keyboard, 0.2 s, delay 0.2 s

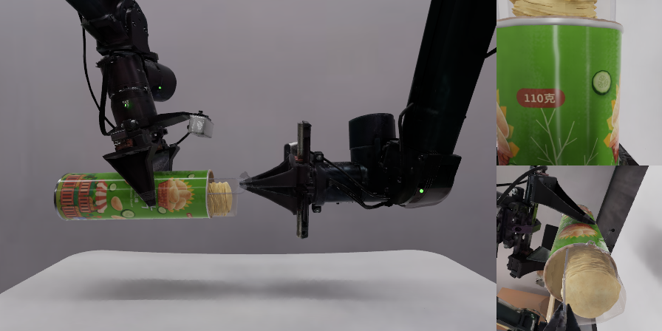R 1 44 440, -100 2 3, 3 96 28, 2. L -127 54 445, 28 96 -3, -4 -2 -100, 68. Camera 197, 0 4 100, 100 1 0

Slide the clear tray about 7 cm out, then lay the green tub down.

R> a1 f1 w1 x2 L> x11
